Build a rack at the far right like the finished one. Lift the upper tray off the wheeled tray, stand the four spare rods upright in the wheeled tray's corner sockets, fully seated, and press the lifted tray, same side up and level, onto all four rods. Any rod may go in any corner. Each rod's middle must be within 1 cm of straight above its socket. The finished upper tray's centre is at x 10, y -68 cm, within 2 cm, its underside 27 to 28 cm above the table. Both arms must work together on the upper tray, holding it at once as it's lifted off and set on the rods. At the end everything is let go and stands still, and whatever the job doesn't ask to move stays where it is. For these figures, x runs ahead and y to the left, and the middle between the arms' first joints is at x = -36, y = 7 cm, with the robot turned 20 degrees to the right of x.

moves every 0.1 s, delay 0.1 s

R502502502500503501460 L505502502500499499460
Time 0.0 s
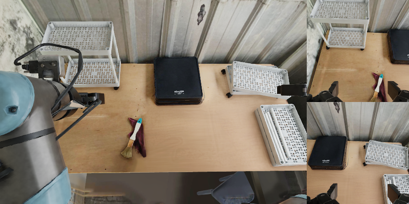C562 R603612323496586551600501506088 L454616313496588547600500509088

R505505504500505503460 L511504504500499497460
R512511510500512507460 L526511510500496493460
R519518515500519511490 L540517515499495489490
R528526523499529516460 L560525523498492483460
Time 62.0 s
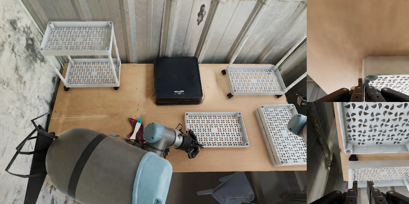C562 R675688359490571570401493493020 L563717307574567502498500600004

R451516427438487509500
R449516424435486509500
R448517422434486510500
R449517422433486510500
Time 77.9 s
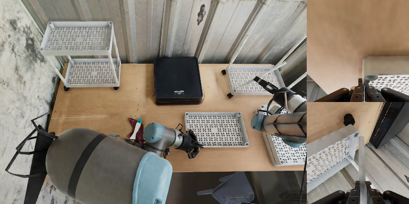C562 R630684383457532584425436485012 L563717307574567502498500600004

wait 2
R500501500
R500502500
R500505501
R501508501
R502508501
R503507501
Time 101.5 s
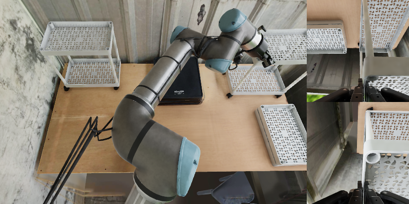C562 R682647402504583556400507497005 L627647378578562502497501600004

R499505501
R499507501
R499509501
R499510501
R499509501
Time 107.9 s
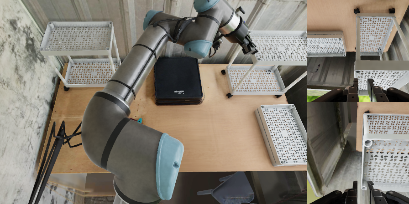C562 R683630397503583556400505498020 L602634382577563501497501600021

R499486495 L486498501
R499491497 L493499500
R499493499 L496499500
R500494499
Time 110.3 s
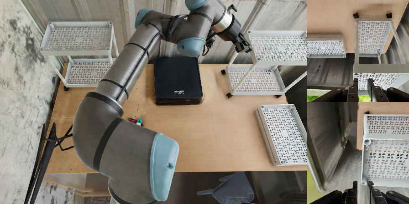C562 R683626395503583556400505498020 L597633383577563501497501600021

hold
hold
hold
hold
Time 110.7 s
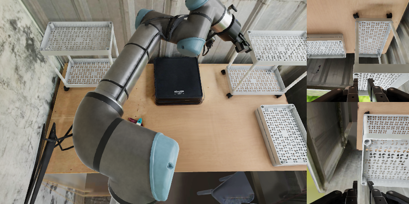C562 R683626395503583556400505498020 L597633383577563501497501600021

done
